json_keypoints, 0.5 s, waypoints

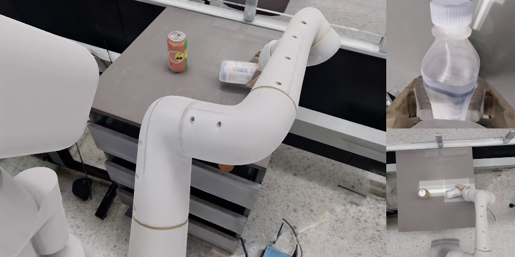R 712 -154 49, 27 50 -82, -87 -23 -43, 62. Camera -1 -277 641, 57 26 -78, 41 -91 0
{"arm": {"points": [680.0, -214.3, 147.9, 747.8, -144.5, 66.6, 676.5, -163.5, 31.8]}}

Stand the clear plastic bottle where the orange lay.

{"arm": {"points": [622.9, -209.1, 198.0, 690.2, -150.2, 115.5, 668.0, -173.5, 90.7]}}
